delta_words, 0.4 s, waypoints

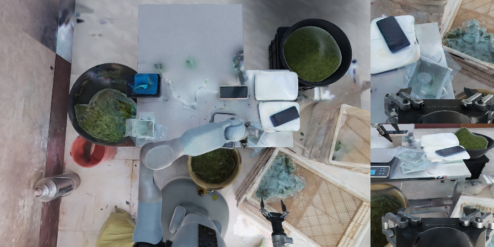R 459 1120 -301, 8 59 80, 100 -1 -9, 104. L 340 1093 38, 49 87 -8, -16 1 -99, 102. Camera 1253, -1 99 10, 100 1 0

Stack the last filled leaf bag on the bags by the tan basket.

L left 24 up 13 near 28 cw 1 open 1
